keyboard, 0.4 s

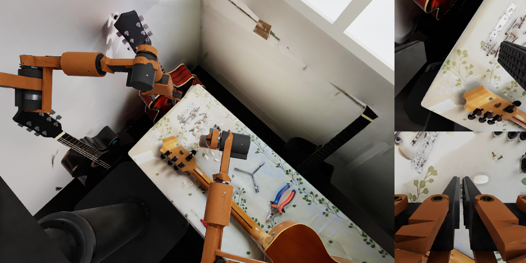R 53 943 177, 3 99 14, 99 -1 -14, 3. L -123 857 328, 0 100 0, 98 0 -18, 72. Camera 979, 0 97 24, 100 0 0

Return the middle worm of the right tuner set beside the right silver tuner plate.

R> r12 s1 x3
